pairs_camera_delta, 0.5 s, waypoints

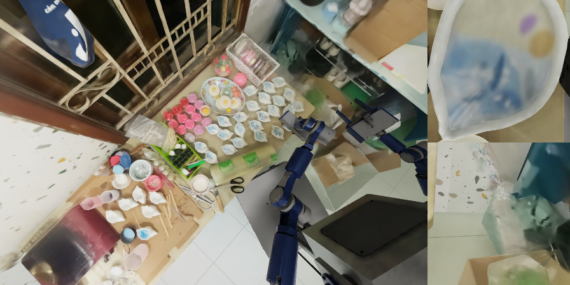R 657 -174 832, -41 -76 51, 81 -56 -19, 86. L 403 -83 907, 21 -5 98, 71 69 -11, 68. Camera 913, 0 -15 -99

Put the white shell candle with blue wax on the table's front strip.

R: position x=+0 y=+0 z=+0 rotation rx=+0.0 ry=+0.0 rz=+0.0 | L: position x=+0 y=-3 z=-23 rotation rx=+0.1 ry=+0.1 rz=+0.0 grip=+1
